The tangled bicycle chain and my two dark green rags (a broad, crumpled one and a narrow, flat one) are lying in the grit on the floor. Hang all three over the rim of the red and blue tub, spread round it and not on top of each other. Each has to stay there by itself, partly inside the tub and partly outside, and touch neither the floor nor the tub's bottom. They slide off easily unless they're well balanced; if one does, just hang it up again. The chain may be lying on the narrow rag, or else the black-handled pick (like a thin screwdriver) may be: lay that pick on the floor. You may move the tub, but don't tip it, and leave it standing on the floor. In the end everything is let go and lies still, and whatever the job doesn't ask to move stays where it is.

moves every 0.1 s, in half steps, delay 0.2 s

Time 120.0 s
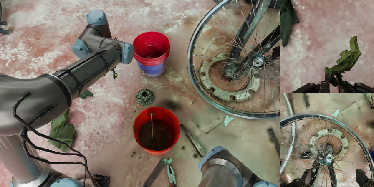C560 R603618344503588548400501505087 L451698402499600500546501589017

hold
L497508508505500492490
L493518515511500481490
L487526519516500473490
L484530523518500471490
L482532525518500469490
L480532527518500469490
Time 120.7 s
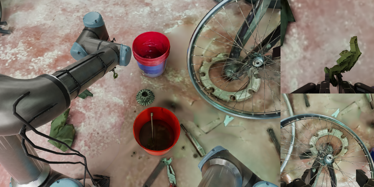C560 R603618344503588548400501505087 L451699404506600503546495589017

L482524523514500475490
L480522525513500479490
L480522527513500481490
L478522530511500481490
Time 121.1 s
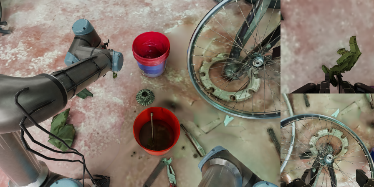C560 R603618344503588548400501505087 L449703407518598510544483588017

L478522528511500481490
L474524526511500481490
L471524522511500481490
L467526520511500481490
